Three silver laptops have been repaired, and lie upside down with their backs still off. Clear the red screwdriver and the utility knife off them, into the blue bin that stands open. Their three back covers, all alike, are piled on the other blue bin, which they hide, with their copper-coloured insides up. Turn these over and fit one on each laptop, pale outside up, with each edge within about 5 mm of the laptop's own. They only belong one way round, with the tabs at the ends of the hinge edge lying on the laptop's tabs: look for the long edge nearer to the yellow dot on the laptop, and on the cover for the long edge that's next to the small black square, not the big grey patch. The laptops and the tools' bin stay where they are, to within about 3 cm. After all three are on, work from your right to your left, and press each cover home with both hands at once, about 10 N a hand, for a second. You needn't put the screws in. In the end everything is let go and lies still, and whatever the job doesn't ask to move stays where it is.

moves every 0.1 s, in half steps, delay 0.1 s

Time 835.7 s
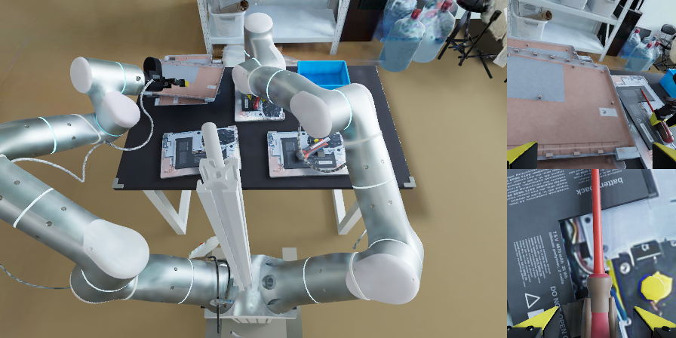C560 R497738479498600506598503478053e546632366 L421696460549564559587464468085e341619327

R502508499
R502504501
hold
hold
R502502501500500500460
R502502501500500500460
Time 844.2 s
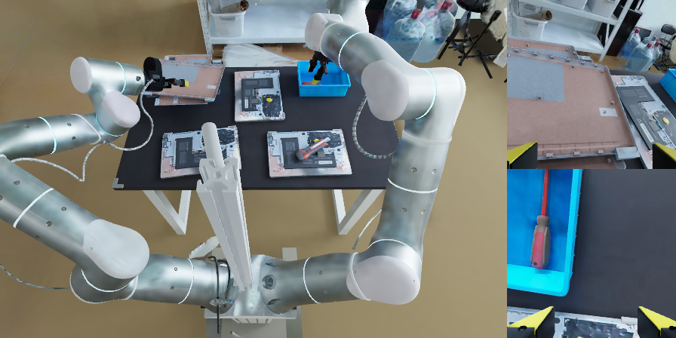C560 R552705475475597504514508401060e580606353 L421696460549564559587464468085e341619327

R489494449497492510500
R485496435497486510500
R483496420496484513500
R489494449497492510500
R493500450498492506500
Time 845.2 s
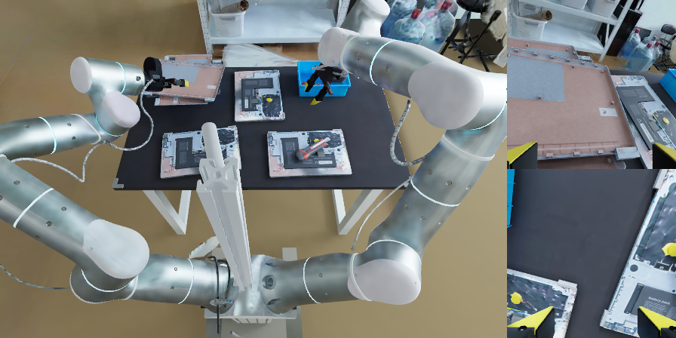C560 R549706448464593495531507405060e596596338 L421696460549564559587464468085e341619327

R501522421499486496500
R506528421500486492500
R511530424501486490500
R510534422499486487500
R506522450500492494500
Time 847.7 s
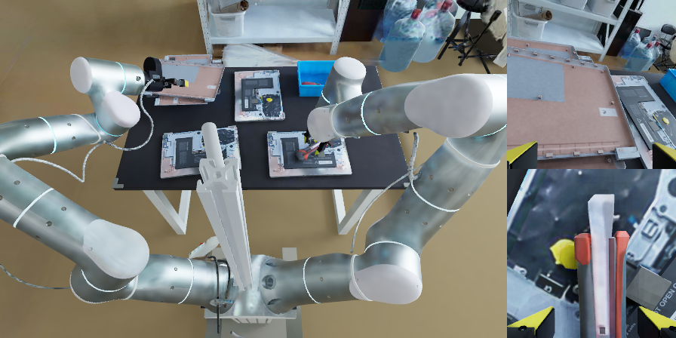C560 R551738412485599493553502415060e591591331 L421696460549564559587464468085e341619327

R501506498
hold
hold
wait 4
R500500500500500500460
R500500500500500500460
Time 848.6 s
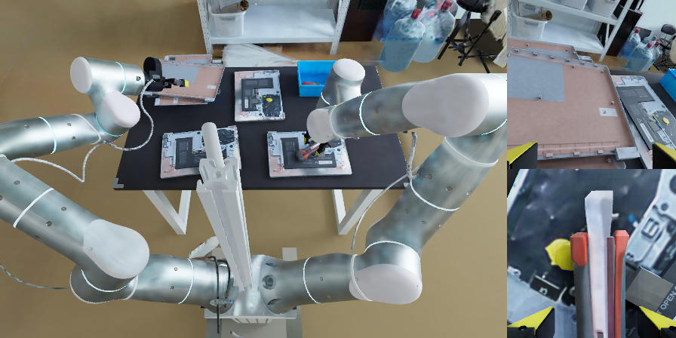C560 R552739412485599493553502416047e591592332 L421696460549564559587464468085e341619327

R500500500500500500460
R500500500500500500465
R500500500500500500465
R500500500500500500465
R500452500
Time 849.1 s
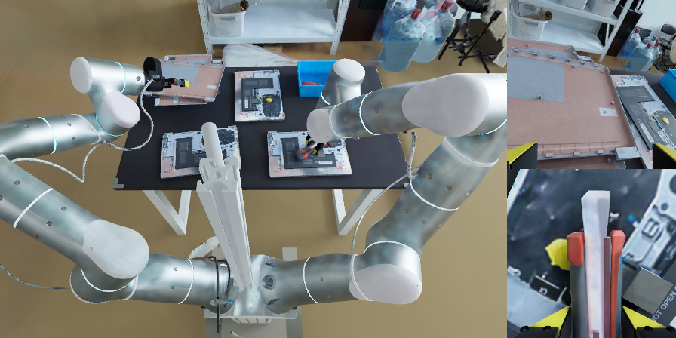C560 R552739412485599493553502416036e592591330 L421696460549564559587464468085e341619327

R500406500
R496370515
R493364523505502504490
R501386554507508504490
R506406587509512505490
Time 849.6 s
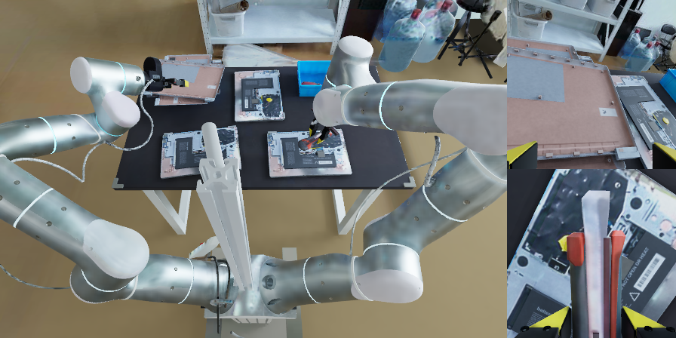C560 R552716413485599492552501415036e598588321 L421696460549564559587464468085e341619327

R515448594508514502490
R516478590508514502490
R517498578504512501490
R512502551502508499490
R514500554502508499490
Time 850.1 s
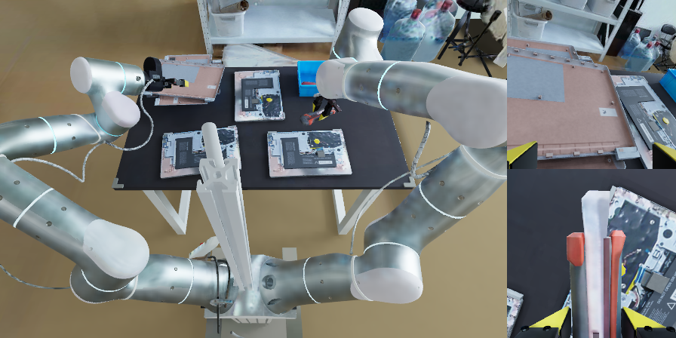C560 R556709432483599498543506410036e595589326 L421696460549564559587464468085e341619327

R511500563502510501490
R517500578504512501490
R514502554504508501490
R512502553502508499490
R511500563502510501490
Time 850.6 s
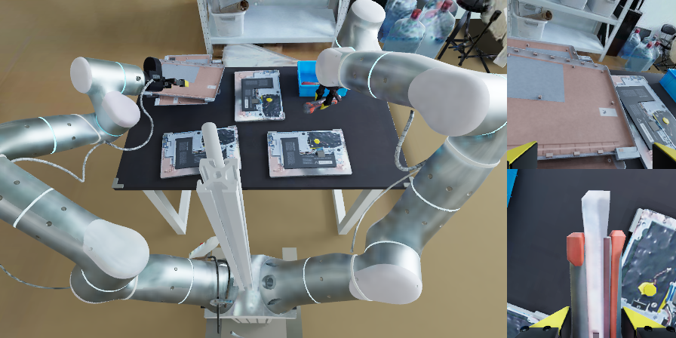C560 R558709446482598501536508407036e591593334 L421696460549564559587464468085e341619327

R515498579504512501490
R514500554504508501490
R514502554502508499490
R511502563502510501490
R515500579504512501490
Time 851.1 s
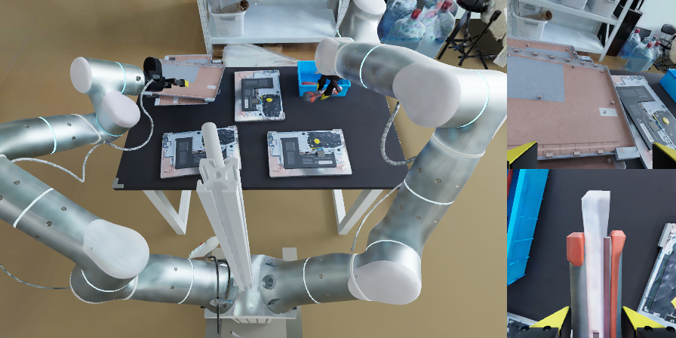C560 R561709461482598505529511405036e587598342 L421696460549564559587464468085e341619327

R514500554504508499490
R514500554504508499490
R511500563502510501490
R517500578504512501490
R515502556504510501490
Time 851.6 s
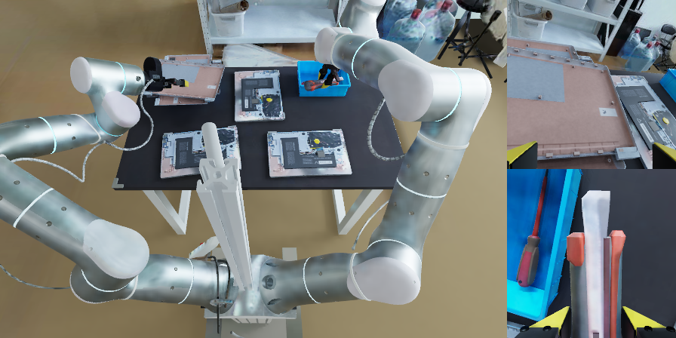C560 R564709476481598510521514403036e584604351 L421696460549564559587464468085e341619327

R512502553502508501490
R511500563502510501490
R515498579504512499490
R512500553504508499490
R511502555504508501490
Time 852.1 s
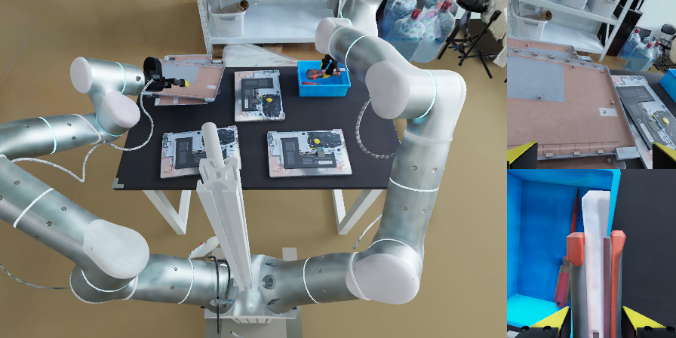C560 R567709490482597514513516402036e582614360 L421696460549564559587464468085e341619327

R511500565504510501490
R517500580504512501490
R512502553504508501490
R511508555504508499490
R511512563504510501490
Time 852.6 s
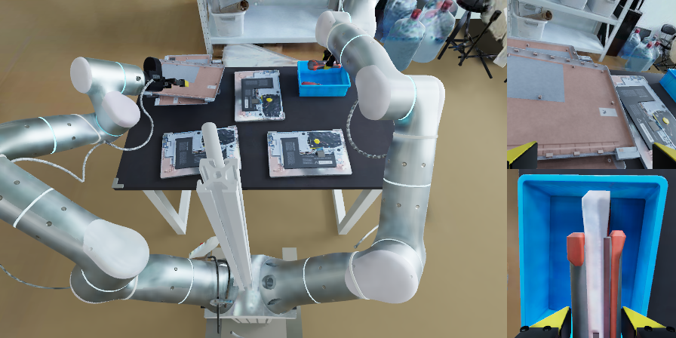C560 R570709503482597517505518402036e580626369 L421696460549564559587464468085e341619327

R512516576504510501490
R511544557502508501490
R506566539504504499490
R499566518
R496570505
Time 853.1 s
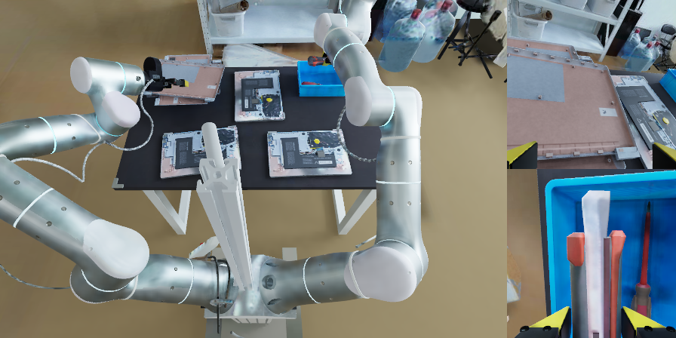C560 R572719515483596520500521402036e578640376 L421696460549564559587464468085e341619327

R496570505
R498560501
R499558498
R498552499
R498542499
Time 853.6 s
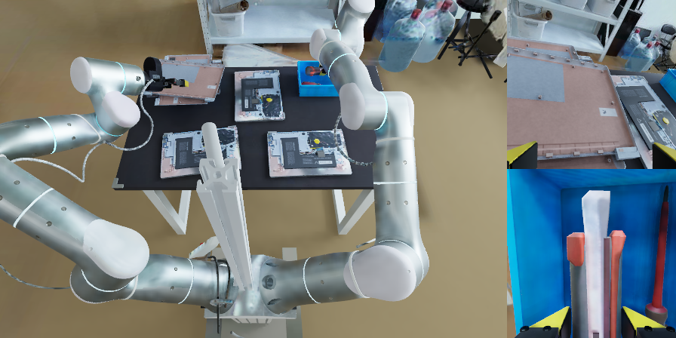C560 R571732516483596521500521402036e577647379 L421696460549564559587464468085e341619327

R498536499
R498530499
R498526499
R501516498
R501506498
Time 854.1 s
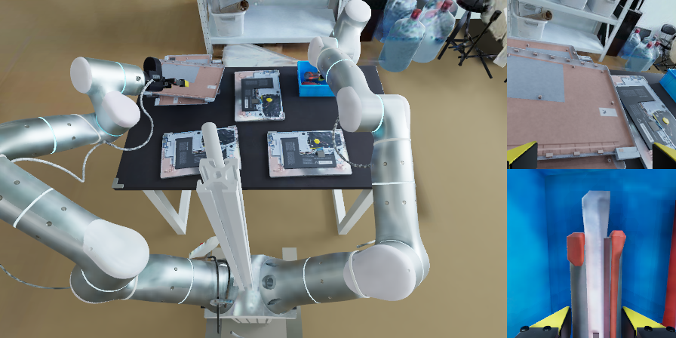C560 R571739516483596521500521402036e577650380 L421696460549564559587464468085e341619327

R500502500499502502514
R500500500499502502512
R502500501500500500510
hold
hold
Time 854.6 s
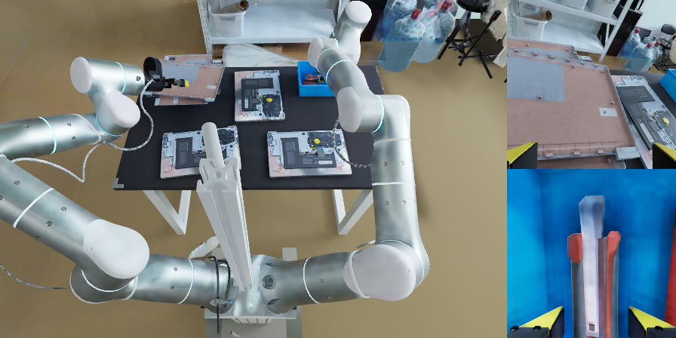C560 R571739516483596521500521402046e577650380 L421696460549564559587464468085e341619327

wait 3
R501460496
R504418495
R504384501
R503370505
R503376503
